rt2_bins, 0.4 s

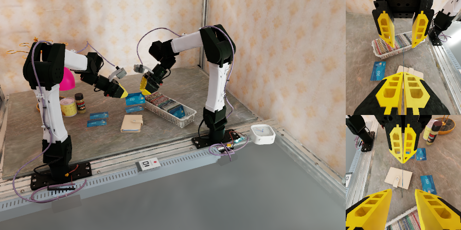R 263 -72 145, -2 70 -71, 99 -6 -10, 45. L 266 10 141, -12 -82 -57, -99 7 11, 1. Camera -795 183 694, 79 -29 -53, -35 -94 0

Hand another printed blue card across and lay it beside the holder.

0 126 131 129 127 127 131 201 128 128 128 128 128 128 255
